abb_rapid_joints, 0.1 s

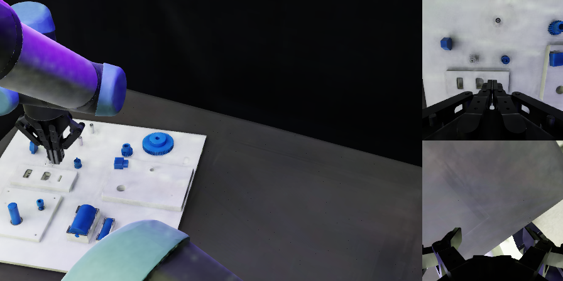R joints -204 -117 116 -89 -90 18, 328 -248 311, -1 1 -100, -67 -75 0, 85. L joints -173 -76 121 -135 -90 -2, 464 443 67, 1 0 -100, 16 -99 0, 1. Camera -317 -148 911, 71 26 -66, 34 -94 0
T_ROB_R: MoveAbsJ [-203.7,-116.6,115.9,-88.5,-89.9,17.9], vmax, fine, tool0;
T_ROB_R: g_MoveTo 85.0;
T_ROB_L: MoveAbsJ [-172.6,-76.0,120.5,-134.8,-90.0,-2.3], vmax, fine, tool0;
T_ROB_L: g_MoveTo 1.1;

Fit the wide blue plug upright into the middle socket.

T_ROB_L: MoveAbsJ [-172.5,-78.3,121.3,-136.9,-93.2,4.8], vmax, fine, tool0;
T_ROB_L: g_MoveTo 35.1;
